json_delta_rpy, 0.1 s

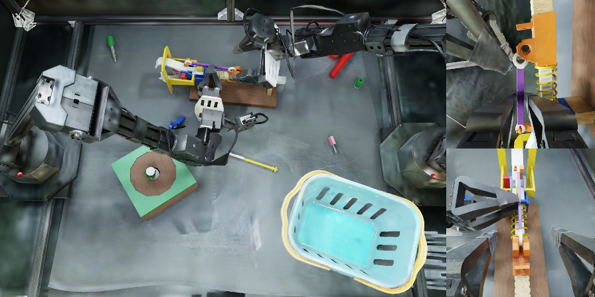R 214 -12 120, 8 85 -53, 100 -9 1, 61. L 205 43 107, 99 -11 1, 3 13 -99, 8. Camera -248 -5 862, 32 2 -95, 2 -100 -2

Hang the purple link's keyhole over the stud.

{"left": {"position": {"x": -0.1, "y": -0.2, "z": -0.5}, "grip": 0.32}}
